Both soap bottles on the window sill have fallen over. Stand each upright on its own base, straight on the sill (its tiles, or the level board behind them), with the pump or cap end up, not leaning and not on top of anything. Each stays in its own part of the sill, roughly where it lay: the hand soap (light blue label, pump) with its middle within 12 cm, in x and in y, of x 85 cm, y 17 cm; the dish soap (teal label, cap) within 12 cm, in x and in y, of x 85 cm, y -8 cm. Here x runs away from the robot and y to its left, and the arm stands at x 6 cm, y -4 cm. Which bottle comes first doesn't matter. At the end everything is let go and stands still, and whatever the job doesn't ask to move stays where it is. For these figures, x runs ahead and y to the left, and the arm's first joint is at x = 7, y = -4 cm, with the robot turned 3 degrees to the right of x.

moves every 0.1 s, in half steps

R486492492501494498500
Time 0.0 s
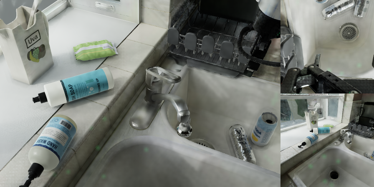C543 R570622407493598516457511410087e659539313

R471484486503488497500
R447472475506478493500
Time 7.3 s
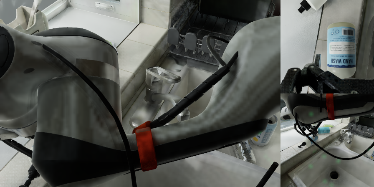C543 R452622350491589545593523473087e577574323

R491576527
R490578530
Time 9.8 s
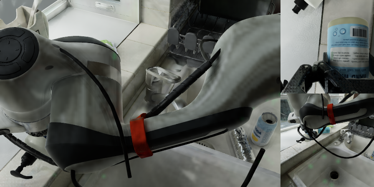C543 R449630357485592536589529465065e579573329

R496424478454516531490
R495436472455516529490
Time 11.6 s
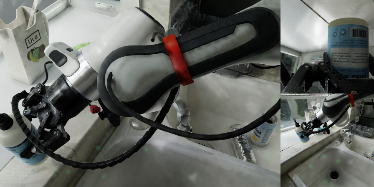C543 R438621343426560471544510411064e597559346

R482476489475506524490
R479474494475506524490
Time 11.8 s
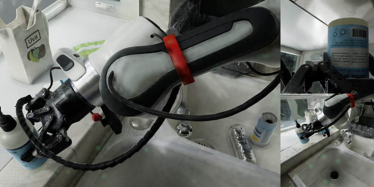C543 R438622342423556469541507409064e598560349

R477472494474506526490
R476474496477504525490
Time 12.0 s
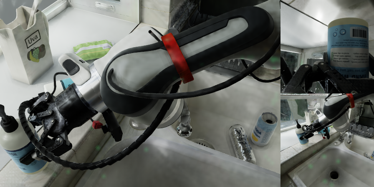C543 R438623341420551468538503408064e598562352

R478472498480504521490
R479466503485502519490
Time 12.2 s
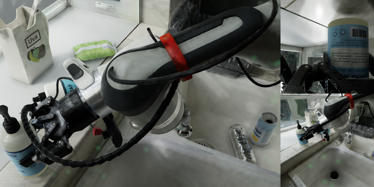C543 R438625341418547468537501407064e598564356

R479462503490500514490
R481458501494498513490
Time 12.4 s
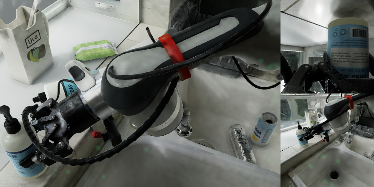C543 R438625341417545467536499407064e597566358

R481454501497498512490
R482452499497498512490
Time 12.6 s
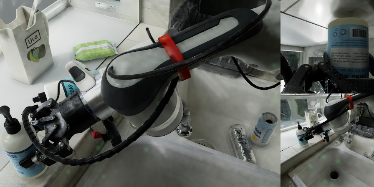C543 R438625341417545467536500407064e597566358

R483452502497498512490
R482458504497498510490
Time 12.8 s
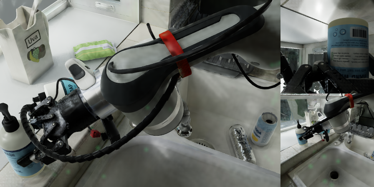C543 R437622341416543467537500407064e598566358

R486470507496498507490
R489486503
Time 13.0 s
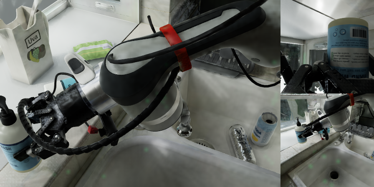C543 R436619342415541467536501407064e598566358

R494498498
R497504495
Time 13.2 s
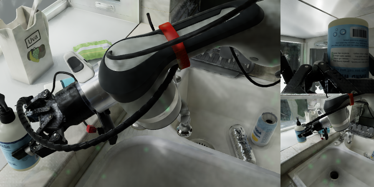C543 R435619342415541467537500407064e598567359

R499504496
R501502496
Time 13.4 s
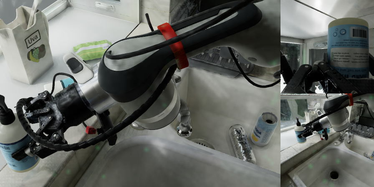C543 R435620342415540466537499407064e597567359

R501498496
R501498496
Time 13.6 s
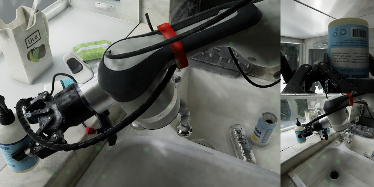C543 R435620342415540465538499407064e597567359

hold
hold
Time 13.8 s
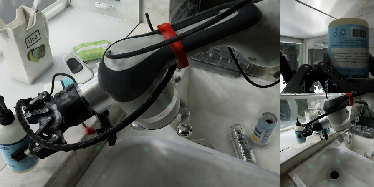C543 R435620341415540465538499407064e597567359

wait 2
R502510501
R502518501
R502534501
R502548501
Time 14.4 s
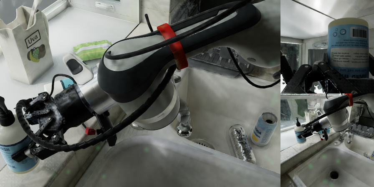C543 R435620341415540465538499407064e597567359

R502554501
R502552501
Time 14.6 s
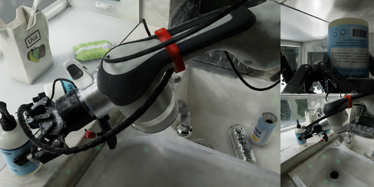C543 R435624341416541464539499408064e596570361

R502544501
R502538501
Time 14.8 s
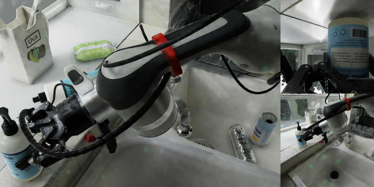C543 R435627341416541464539499408064e595571362

R504528501
R504522501
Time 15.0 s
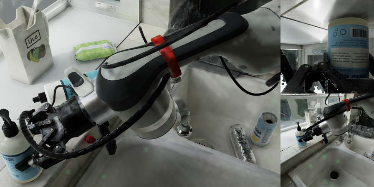C543 R435628341416540464538499408064e595572363

R506522502502502499523
R506522502502502499523
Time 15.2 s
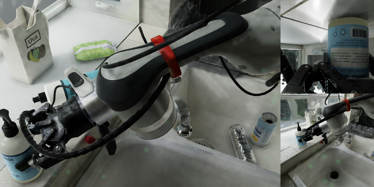C543 R435628341416540464538499408068e595572363

R506522502502502499523
R506520502502502499516
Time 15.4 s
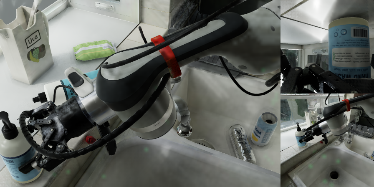C543 R435628341415540465538499408086e595573363

R506520502
R506518500
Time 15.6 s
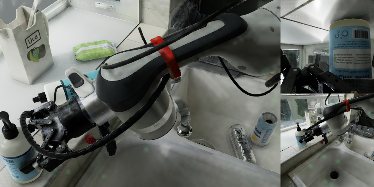C543 R435629342415540465538499407087e595573363

R507514498
R507508498
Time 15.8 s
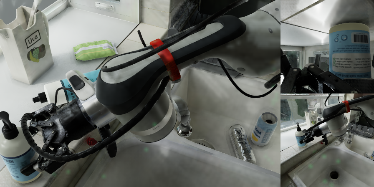C543 R435630341415540466537499407087e595573363

R516498502
R525488509
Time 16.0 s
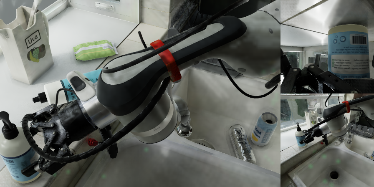C543 R436630341415540466537499407087e595573364

R549476519
R569468527
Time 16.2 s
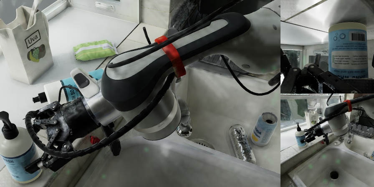C543 R438628343415539465537499407087e598573366

R568472524
R577472529506500493500
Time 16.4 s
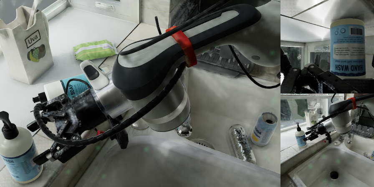C543 R442625346414538465537499407087e602571368

R583474531509502488500
R585474529510502484500
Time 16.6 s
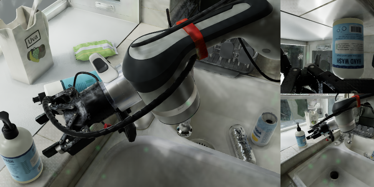C543 R446623349414539467537502407087e607568369

R577476535517504474500
R568480541524508463500
